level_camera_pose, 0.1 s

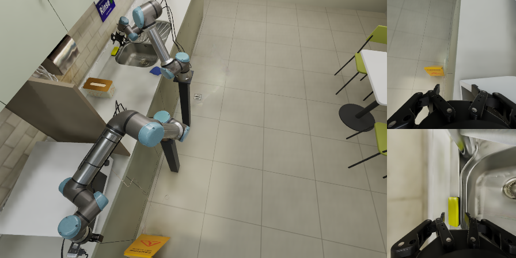R -751 1211 1614, -52 85 10, 83 53 -16, 58. L -527 1105 -26, -17 97 -16, -98 -16 11, 87. Camera 1293, 0 87 49, 100 0 0
R312803654448585510583553484058 L368776243483597484402484511087

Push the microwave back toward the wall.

L369777244482597484402484511088
